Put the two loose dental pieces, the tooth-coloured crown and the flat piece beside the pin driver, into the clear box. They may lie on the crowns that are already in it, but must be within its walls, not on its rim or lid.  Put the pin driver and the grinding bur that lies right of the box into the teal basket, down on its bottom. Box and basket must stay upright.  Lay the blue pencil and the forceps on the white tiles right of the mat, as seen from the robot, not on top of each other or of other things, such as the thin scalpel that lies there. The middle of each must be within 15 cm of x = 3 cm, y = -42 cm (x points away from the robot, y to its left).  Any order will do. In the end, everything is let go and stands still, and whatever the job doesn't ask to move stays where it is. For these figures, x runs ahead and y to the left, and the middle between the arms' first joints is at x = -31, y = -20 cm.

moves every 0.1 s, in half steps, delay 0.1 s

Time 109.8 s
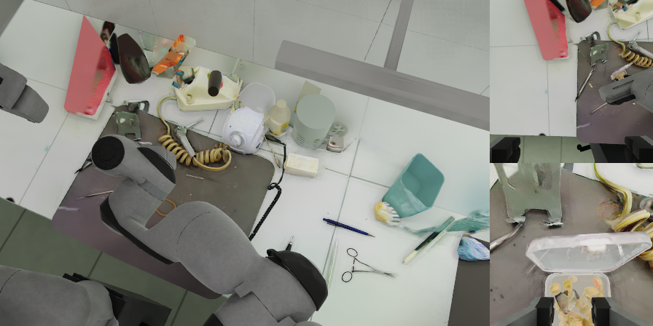C569 R429771349499596528600501501029e507682253 L382695348501600504594500465078e390616229

R499490503
R498494501
hold
hold
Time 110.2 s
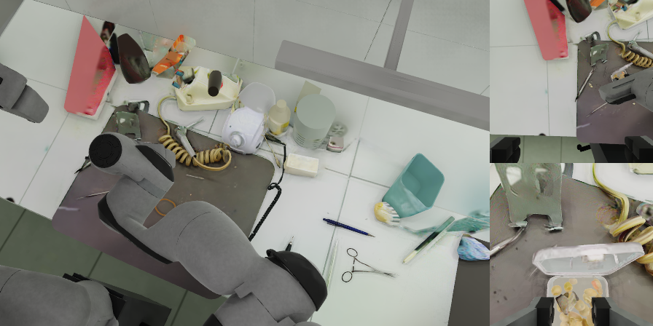C569 R428769349500596529600500501029e507682253 L382695348501600504594500465078e390616229

hold
hold
hold
hold
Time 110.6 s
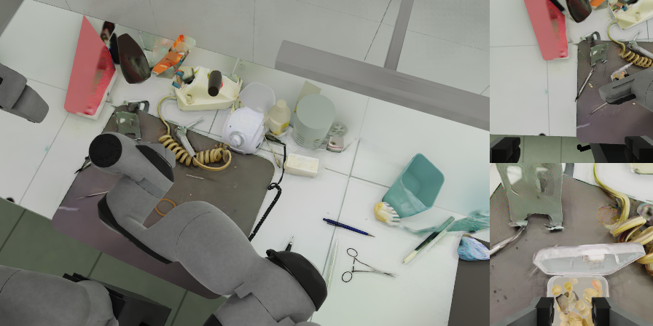C569 R428769349500596528600500501029e506682253 L382695348501600504594500465078e390616229

hold
R504482494
R509464485
R525456481497488499495
